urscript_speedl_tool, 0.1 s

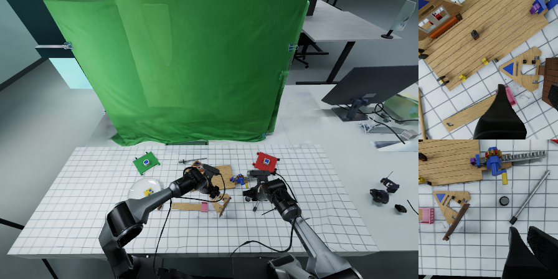R 196 736 309, -3 95 30, 100 3 1, 18. L -14 775 352, 19 96 23, 86 -5 -51, 59. Camera 899, -1 76 65, 100 1 0

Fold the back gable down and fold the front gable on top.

speedl(in_tool([0.011, 0.046, -0.058, 0.14, 0.23, -0.34]), a=5) # right
rq_move(207) # right
speedl(in_tool([0.006, 0.141, 0.050, 0.03, -0.05, 0.09]), a=5) # left
rq_move(100) # left
